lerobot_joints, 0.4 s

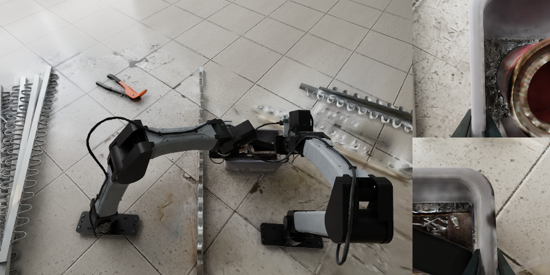R joints 3 75 43 -29 3 -1, 308 -303 88, 49 -3 -87, 5 -100 6, 11. L joints -62 121 98 -52 -21 -62, 273 -75 86, 44 -5 -90, 3 -100 7, 8. Camera -171 -26 828, 56 2 -83, 6 -100 1
{"right_j1.pos": 2.9, "right_j2.pos": 74.6, "right_j3.pos": 43.0, "right_j4.pos": -28.9, "right_j5.pos": 3.2, "right_j6.pos": -1.4, "right_grip.pos": 11, "left_j1.pos": -61.9, "left_j2.pos": 121.2, "left_j3.pos": 98.5, "left_j4.pos": -51.7, "left_j5.pos": -21.4, "left_j6.pos": -62.0, "left_grip.pos": 8}

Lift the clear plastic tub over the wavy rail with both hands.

{"right_j1.pos": 3.1, "right_j2.pos": 75.3, "right_j3.pos": 42.8, "right_j4.pos": -27.8, "right_j5.pos": 2.0, "right_j6.pos": -0.6, "right_grip.pos": 26, "left_j1.pos": -61.8, "left_j2.pos": 121.4, "left_j3.pos": 98.4, "left_j4.pos": -52.5, "left_j5.pos": -21.0, "left_j6.pos": -62.3, "left_grip.pos": 23}
